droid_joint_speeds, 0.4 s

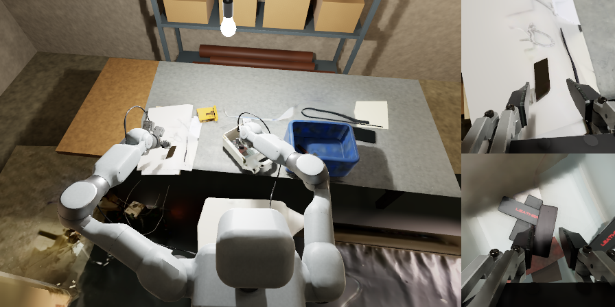R joints 26 84 -81 46 136 -40 34, 740 7 31, 40 8 -91, 21 -98 0, 33. L joints -56 -32 104 -80 -112 40 -4, 649 399 139, 49 -9 -87, -17 -98 0, 45. Camera -115 38 1240, 55 2 -84, 3 -100 -1

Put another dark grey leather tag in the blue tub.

[0.01, 0.02, -0.08, -0.03, 0.03, 0.02, -0.06, 1.00, -0.17, -0.11, 0.32, 0.01, -0.12, -0.13, 0.08, 0.55]
